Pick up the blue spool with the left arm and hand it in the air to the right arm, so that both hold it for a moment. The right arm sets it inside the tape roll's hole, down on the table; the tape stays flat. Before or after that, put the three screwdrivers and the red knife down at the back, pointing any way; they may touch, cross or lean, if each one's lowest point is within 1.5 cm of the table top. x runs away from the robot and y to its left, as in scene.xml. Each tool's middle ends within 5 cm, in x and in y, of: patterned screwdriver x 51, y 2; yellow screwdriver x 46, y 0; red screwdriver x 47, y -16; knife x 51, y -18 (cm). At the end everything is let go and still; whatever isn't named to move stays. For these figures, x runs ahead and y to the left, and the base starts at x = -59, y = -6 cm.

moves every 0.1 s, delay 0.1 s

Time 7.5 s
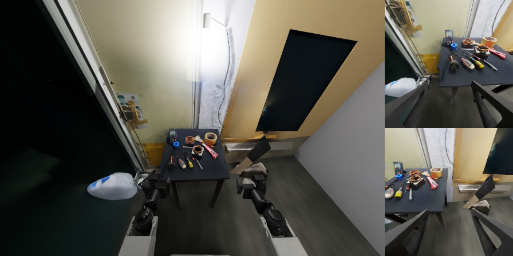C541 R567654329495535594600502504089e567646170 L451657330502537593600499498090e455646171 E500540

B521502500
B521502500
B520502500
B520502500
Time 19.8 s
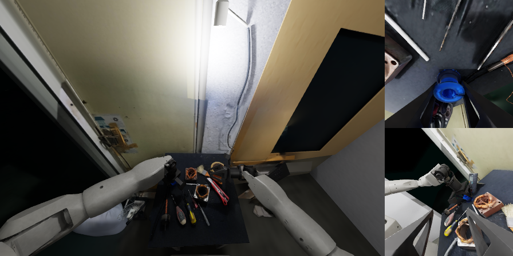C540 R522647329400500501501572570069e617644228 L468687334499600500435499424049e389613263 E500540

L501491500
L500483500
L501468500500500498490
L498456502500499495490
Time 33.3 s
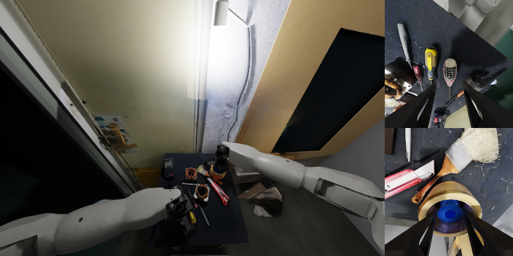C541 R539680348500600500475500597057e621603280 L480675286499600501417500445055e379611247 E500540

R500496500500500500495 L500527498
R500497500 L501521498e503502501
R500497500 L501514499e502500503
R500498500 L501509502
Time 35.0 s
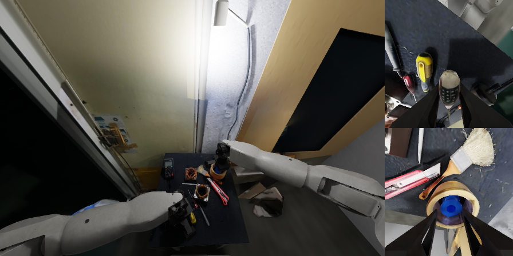C541 R539671347501600500469501595052e623600281 L481676284499600499416499445035e380611249 E500540

R501470499504471499500 L500438520502491499490
R500477491504466498500 L502456543503490499490e503481528
R500479488505466498500 L502476558502491500490e509484533
R499487481505466498500 L501489571501490501490
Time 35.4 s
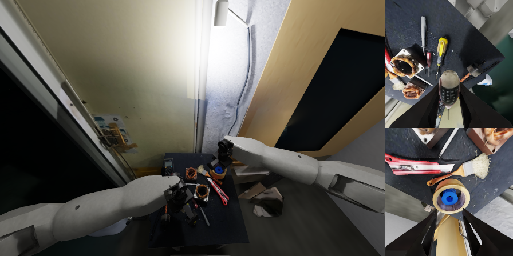C541 R538662344501600505431497572052e627594281 L480660297499600500424499435035e381606256 E500540

R498492476505466499500 L506490574502490499490
R498497472504466499507 L510492569502491499490
R498499470504466498507 L512495565501492499490e526492536
R498500469504466498500 L516495565501484499490e530492538
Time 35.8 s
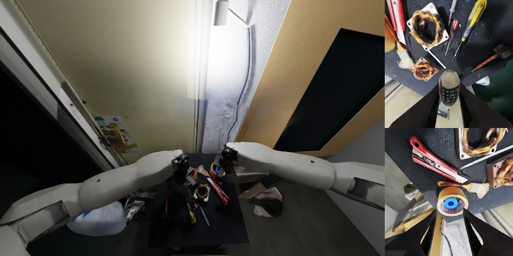C541 R538661333499599511405495531058e633590278 L482659324499600501433501425035e389604269 E500540

R496499468504466499500 L518492570503476499490
R497501469505466499500e514503483 L522492572504472499490
R498504469504467499500e513508481 L527494566503473498490
R498512472503468499500 L529497562502473498490e546496534
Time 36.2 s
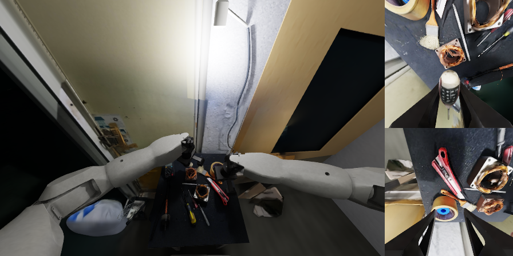C541 R536661323493598518402497481059e638589273 L488657350500600504464504407035e403604281 E500540

R499518475502468498500 L529497562503472498490e549494533
R500515488502476498500 L525503557503475499490
R501513496501484499500 L522514548503479499490
R500512500501492500500 L515526525501489499490
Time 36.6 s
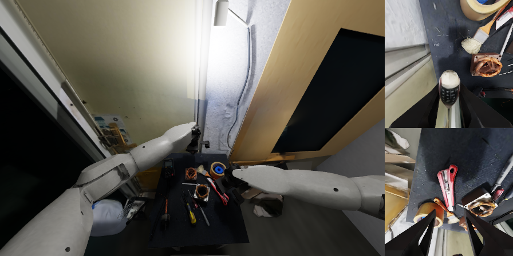C541 R535668315488598516415498448059e641591270 L497659374499600509499509400035e419605290 E500540

R502512501 L508532506499497500490
R501510499 L503526496
R499507498 L498517498
R499503499 L499508499
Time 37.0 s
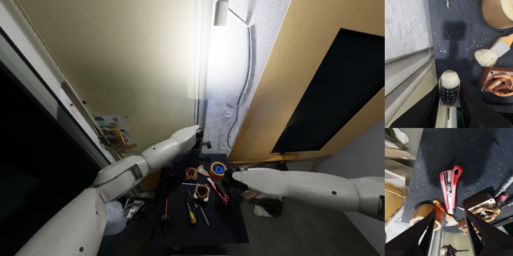C541 R536671316489598517416500446059e641591269 L499670374498600507501507400035e427608291 E500540

R498501500 L500502502
R498500499 Le503505497
R498500499 Le502504497
R498500499
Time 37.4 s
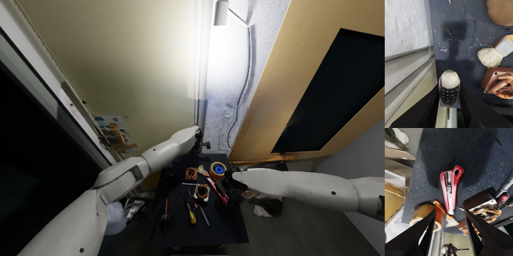C541 R536671316489598517416500446059e640591269 L498670376498600510502510401035e427610290 E500540

R498500499 L501500497
hold
hold
hold
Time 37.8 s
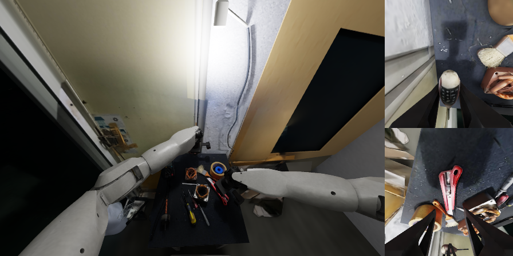C541 R536672316488598517416499446059e640592269 L499671376498600509502509400035e428610290 E500540

hold
R500506500 L501506501
R500513500500499500500 L502513501
R501523498 L503524501
R501528497 L503530500
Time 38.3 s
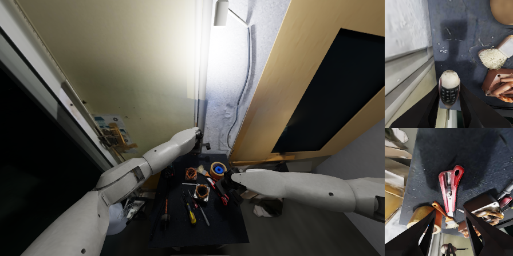C541 R536676316488598517416499445059e639593269 L499675376498600509502509400035e430612289 E500540

R500525498 L502527499
R500520499e495514494 L502521498e511514491
R499513500e496512494 L501513501e509511492
R500511498 L502509501
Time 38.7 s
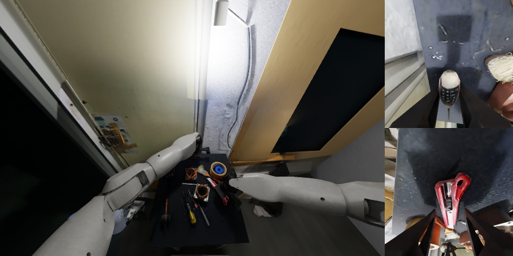C541 R536685316488598518416500446059e638597268 L499684376498600508502508400035e433616287 E500540

R500508496 L502506499
R500503500 L501504500
R500502501500499500460 L500501501501500500514
R500502501500499500460 L500500502501500500511
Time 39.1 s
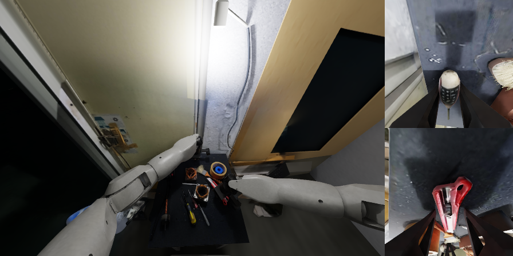C541 R536686316489598518417501445045e638599267 L499687375498600508502508400035e435618286 E500540

R499500499499500501460 L500499502501500500510
R498499497499500501461
R499500498499500501461
R499500498499500501461
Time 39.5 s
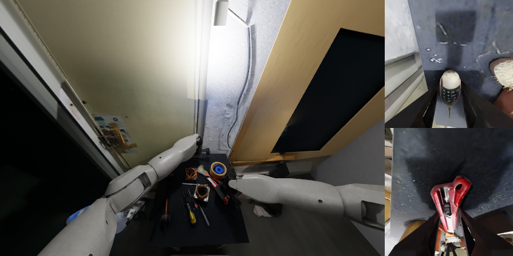C541 R537686316489598518417500445040e638599267 L499687375498600508502508400044e434618286 E500540

R499500498
R499491498 L500490501
R498483498 L500482500
R499465499 L500465501
R502450503501501499490 L498452502e488487507
R503448511502515500490 L490443495500509500500e474481506
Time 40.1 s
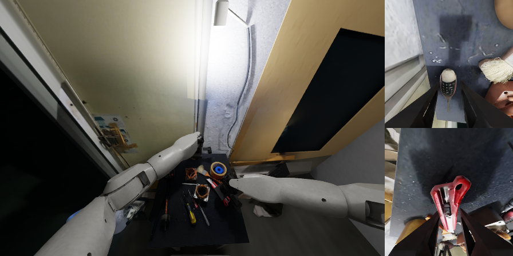C541 R535677313488598514416498445040e639597267 L502676374499600507500507400044e431615287 E500540

R504456514502528500490 L487441485500518501500
R504470516501533501490 L475462463499521502500
R504479519500532501490 L466482452500519501500
R504487529500532501490 L462500438498519502500
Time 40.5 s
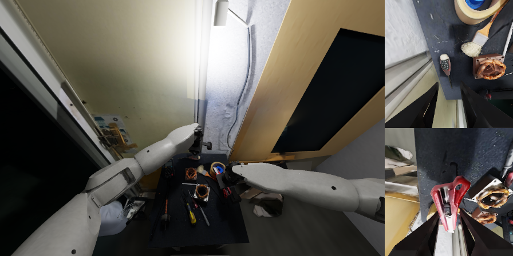C541 R538664320496598520401499486040e638594269 L497657365502600510475510404044e417609286 E500540

R505492538501533500490e483512509 L461509430496519502500e437489467
R506497542501533500490e480514511 L467506429497520502500e441484469
R504501538500533501490 L471499431499520502500e446482469
R502503537499533501490 L479495431500521501500e454484471
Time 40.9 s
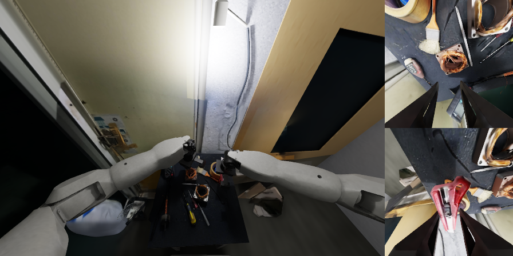C541 R541662336506598521406499533040e632598274 L486661338500600504450504413044e398606275 E500540

R499500540500533501490 L487498429499521501500
R495498540500532501490 L499502430498520501500
R492497538500532501490 L508502433498519501500
R489497537500533501490 L517499435498519501500
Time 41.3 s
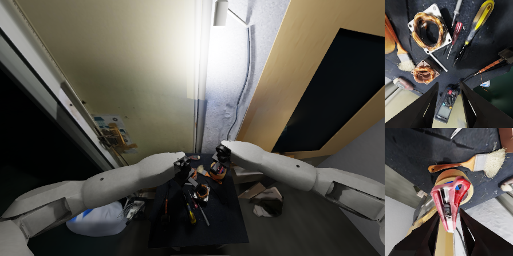C541 R541663351515598515431499573040e621602281 L485661312501600503428503431044e387603267 E500540

R487497537501533501490e465494527 L520498437498519501500e501498502
R485496538501532501490e464489529 L521503441499518501500e505499506
R486492541501532501490 L521505448500517500500
R488494538501532501490 L516510470501513500500
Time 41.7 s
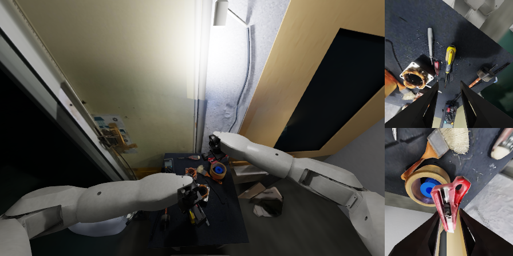C541 R537664366520598507472498596040e607602289 L493664288499600501413500451044e387604266 E500540

R487500530501530501490 L509519484499511500500
R490511519500518500490 L502519495499506501500e503501502
R492518513500508500490e479500507 L499514498e501499502
R496517506e489499504 L499507501
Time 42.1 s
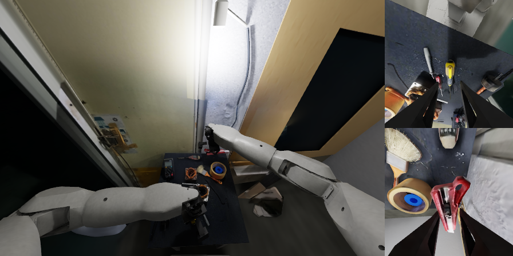C541 R533667376521598504500496600040e596602295 L495671282498600499408498461044e389606267 E500540

R499512502 L501502505
R501504503 L500501502
R501501503
hold
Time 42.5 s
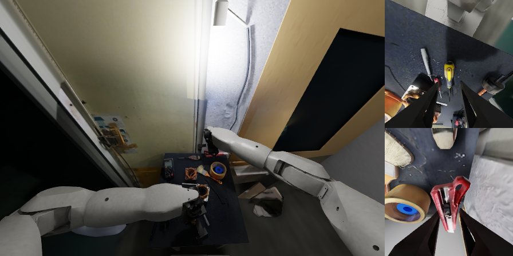C541 R534672376522597503502497600040e594603295 L495671283498600499408498460044e389606267 E500540

R498498501
R498497501
R498497501
R499497501
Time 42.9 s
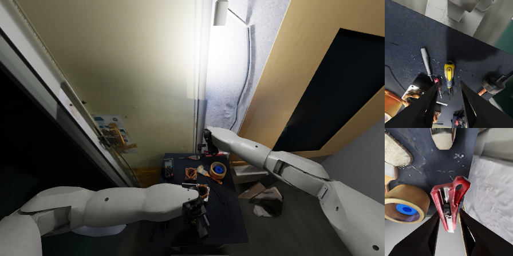C541 R534672376522598503502497600040e593603295 L495672283498600500408498460044e389607267 E500540

R499497501
R500498501
R500498500
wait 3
R499505503 L499505503500500499507
R497512505 L497512506500500500507
R495522505 L496523505
R494531501 L497529503
R495529498 L499528498
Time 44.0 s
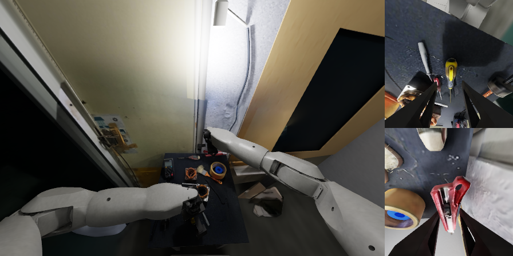C541 R533678379522598504502496600040e590606294 L494679287499600501409499459050e389608266 E500540

R497523496 L500521496e503513488
R499514498 L501513498e502512488
R499509500 L500511496
R499505501 L499508495
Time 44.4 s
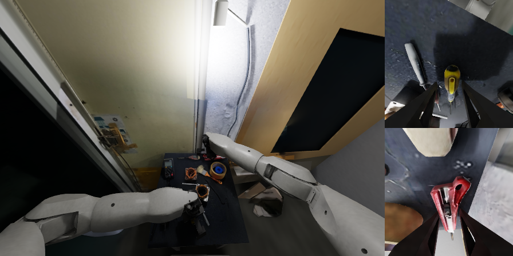C541 R533686378522598502502497600040e586609293 L494686286499600500409499459050e391612263 E500540

R499504500 L500505498
R499502500500500500514 L501502499500501499460
R499502500500500500509 L501500500500501499460
R499502499500499500509 L499499499500501500464
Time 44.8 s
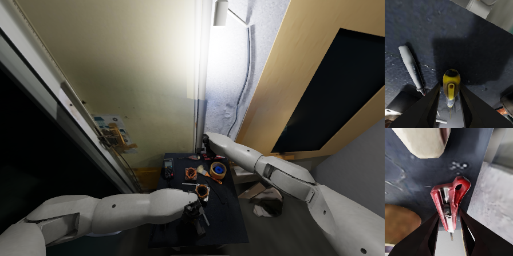C541 R532686379521598504502496600047e585609293 L495687286499600501409500459027e391613262 E500540

R499502497 L499499499500501500474
R500501497 L499499499500500500474
R500501498 L500499499500500500474
R500501498
R500492498 L500490499
R500483498 L500481499
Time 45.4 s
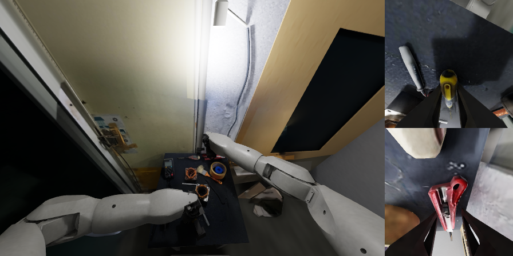C541 R532686378521598503502497600048e586608293 L495687286500600501408500460027e390612263 E500540

R500462501500499500500 L500462499
R504445505501498499500 L499448503500498500490
R510435499502484500500 L498438515501489500490
R516435490503471500500 L497437524501480500490
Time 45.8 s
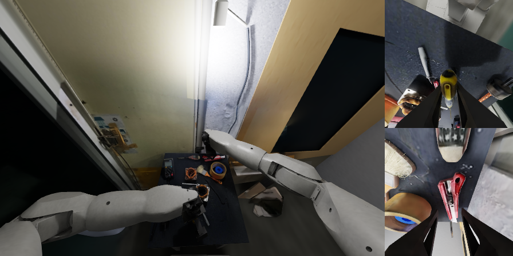C541 R530671375520598502492499600049e594604294 L495669286500600500411499455027e389608265 E500540

R529460464501468500492 L493453543501478500490
R538484446501469499492e575481472 L491469559501480500490
R543499432500468499500e578482463 L490482568501479501490e504477523
R544500424499465499500e580480456 L492485569500479501490e508477526
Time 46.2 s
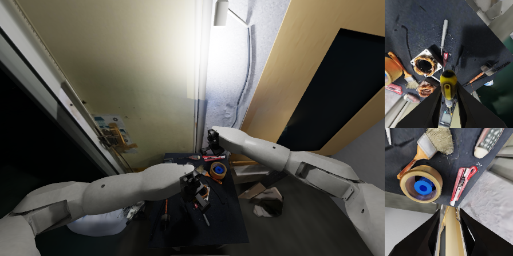C541 R539662361518598510457499590040e613596289 L491656306499600500428499431027e390602271 E500540

R538495418500460500500e577478452 L499484574501479500490
R534495412500456500500e574477448 L504485577502479500490
R519495408499452500493e563480452 L511490572501479500490
R506496406499450500493e551484457 L516494567500479499490e534488533
